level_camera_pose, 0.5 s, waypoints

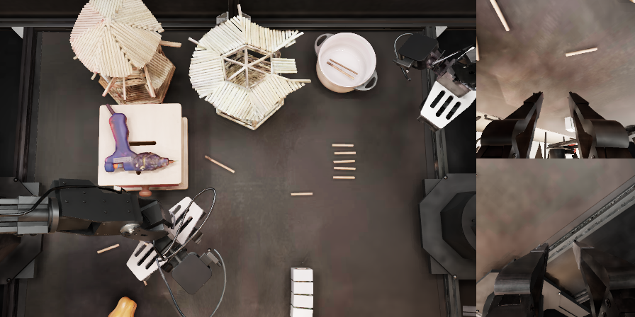R 365 764 220, 2 100 -2, 64 1 77, 25. L -83 805 -38, 34 90 -27, 67 -3 74, 32. Camera 871, 1 99 16, 100 -1 0
R591691305502600498564501577025 L479701241534590473567497574032

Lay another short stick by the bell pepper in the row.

R591691305502600498564501577026 L457707230515594469590500543032
